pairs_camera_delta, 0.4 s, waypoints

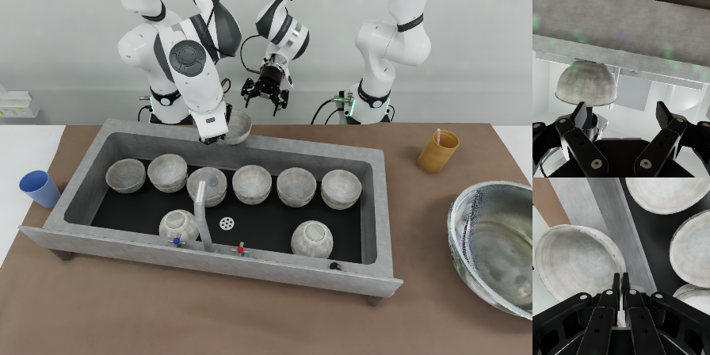R -128 -120 950, 6 30 95, -49 84 -23, 6. L -19 -209 1046, -23 84 -50, 96 28 3, 87. Camera 895, 2 -58 -81

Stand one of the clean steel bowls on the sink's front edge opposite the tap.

R: position x=+0 y=+0 z=-2 grip=-5 | L: position x=-32 y=+16 z=+5 rotation rx=-1.6 ry=+11.1 rz=+4.5
